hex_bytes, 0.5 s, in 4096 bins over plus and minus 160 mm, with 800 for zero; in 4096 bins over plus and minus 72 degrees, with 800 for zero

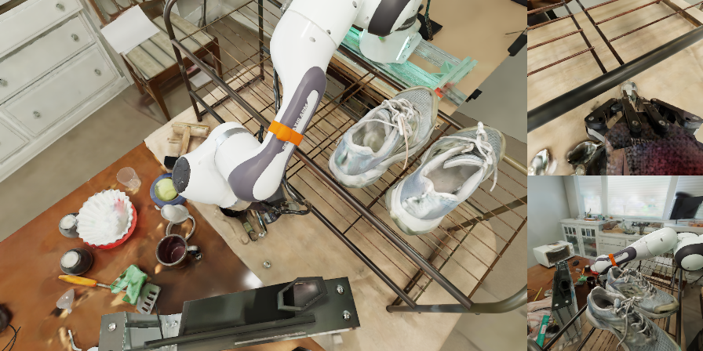R 48 746 293, 61 78 14, 21 1 -98, 17. Camera 790, -1 89 46, 100 1 0

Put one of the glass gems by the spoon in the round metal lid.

8577FD87F80580C7F5FEB
